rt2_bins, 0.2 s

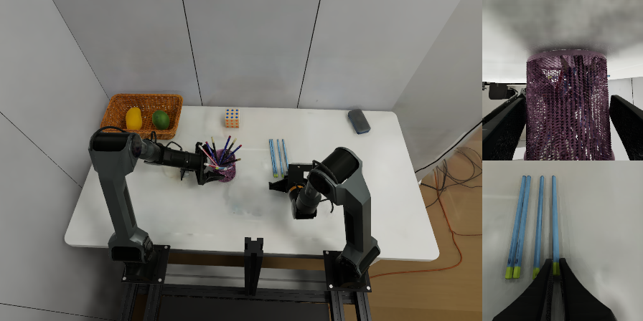R 318 -153 17, 82 7 -57, 9 -100 1, 6. L 326 99 53, 13 -86 -49, 99 16 -2, 84. Camera -191 -8 916, 53 3 -85, 3 -100 -1

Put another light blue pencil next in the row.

0 127 128 128 128 128 128 248 128 128 128 128 128 128 56
